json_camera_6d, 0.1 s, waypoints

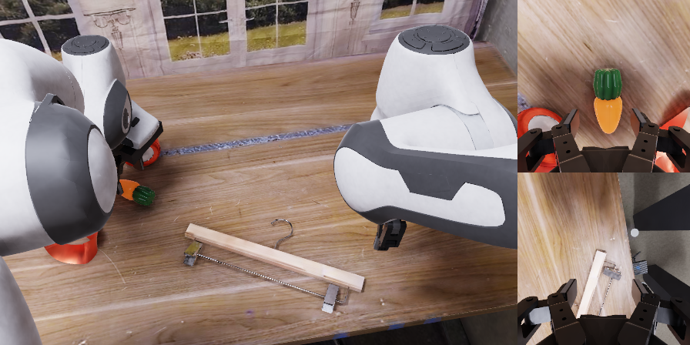R 181 75 762, 2 64 77, -4 77 -64, 64. L -265 8 1026, -1 62 79, -46 70 -55, 60. Camera 860, 0 -63 -78
{"right": {"position": [0.181, 0.075, 0.762], "rotation": [0.999, 0.017, -0.036, -0.037, 0.768, -0.640], "gripper": 0.064}, "left": {"position": [-0.265, 0.008, 1.026], "rotation": [0.888, 0.368, -0.277, -0.460, 0.696, -0.551], "gripper": 0.060}}

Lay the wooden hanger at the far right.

{"right": {"position": [0.136, 0.081, 0.803], "rotation": [0.990, 0.107, -0.087, -0.138, 0.759, -0.636], "gripper": 0.058}, "left": {"position": [-0.265, -0.015, 0.977], "rotation": [0.892, 0.351, -0.285, -0.453, 0.694, -0.560], "gripper": 0.060}}
